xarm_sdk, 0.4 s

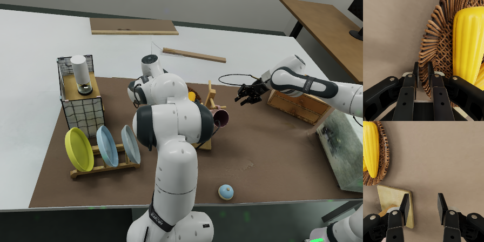R 648 -41 152, 10 46 -88, -16 -87 -47, 42. L 686 358 48, 15 -25 -96, 47 -83 29, 17. Camera -212 522 966, 64 -21 -74, -11 -98 18
right.set_servo_cartesian([648.0, -40.9, 151.7, -152.2, -0.9, -10.7])
right.set_gripper_position(410)
left.set_servo_cartesian([686.4, 358.5, 47.9, 163.1, -0.3, 29.7])
left.set_gripper_position(169)

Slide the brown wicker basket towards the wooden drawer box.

right.set_servo_cartesian([677.9, 13.5, 120.9, -146.8, -0.3, -13.8])
right.set_gripper_position(415)
left.set_servo_cartesian([697.8, 340.4, 37.0, 164.7, -0.4, 25.2])
left.set_gripper_position(0)
